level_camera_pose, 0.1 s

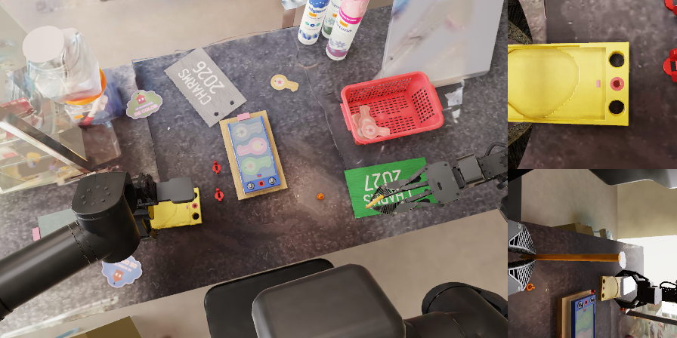R 258 807 137, -85 48 -22, -25 1 97, 6. L -245 934 140, 0 100 0, 13 0 -99, 88. Camera 931, 0 97 26, 100 0 0
R564702284415548478475501597006 L439734285500600500513500401088

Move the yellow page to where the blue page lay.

R564702284415548478475501597000 L439731285500600500513500401070
